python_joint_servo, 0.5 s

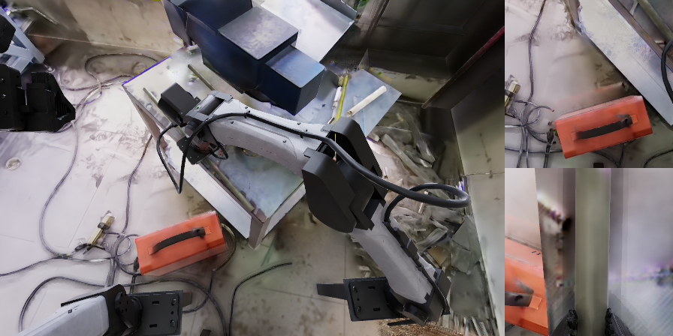R joints 50 145 124 -49 4 11, 375 148 14, 26 22 -94, 61 -79 -1, 14. L joints 12 76 99 -84 5 10, 274 324 314, 48 1 -88, 0 -100 -1, 94. Camera 48 44 591, 42 -5 -91, -6 -100 3
right.servo_j([0.871, 2.534, 2.159, -0.849, 0.061, 0.196])
right.gripper.move(0.014)
left.servo_j([0.203, 1.332, 1.720, -1.464, 0.094, 0.175])
left.gripper.move(0.094)

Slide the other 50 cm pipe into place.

right.servo_j([0.872, 2.528, 2.148, -0.846, 0.070, 0.197])
right.gripper.move(0.000)
